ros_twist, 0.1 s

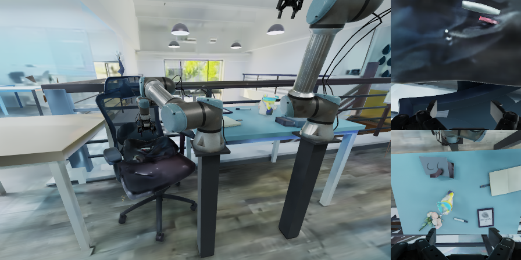R 350 -262 664, 29 -3 -96, 2 100 -3, 87. L 650 674 -162, 21 4 -98, -16 99 0, 88. Camera -661 506 350, 92 -18 -34, -19 -98 0

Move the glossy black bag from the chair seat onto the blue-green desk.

right_twist: {linear: {x: 0.000, y: 0.000, z: 0.000}, angular: {x: 0.00, y: 0.00, z: 0.00}}
right_gripper: {position: 0.088}
left_twist: {linear: {x: -0.002, y: -0.003, z: -0.061}, angular: {x: 0.00, y: 0.00, z: 0.00}}
left_gripper: {position: 0.088}
